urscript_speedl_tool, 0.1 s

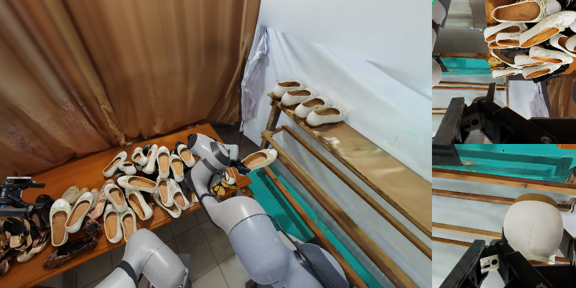R 163 708 505, 70 70 17, -41 19 89, 58. L -623 627 304, 61 71 36, -51 0 86, 88. Camera 1092, 2 73 68, 100 -3 0

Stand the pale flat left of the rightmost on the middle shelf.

speedl(in_tool([-0.174, -0.065, 0.185, 0.11, 0.03, 0.06]), a=5) # right
rq_move(198) # right
speedl(in_tool([0.000, 0.000, 0.000, 0.00, 0.00, 0.00]), a=5) # left
rq_move(0) # left
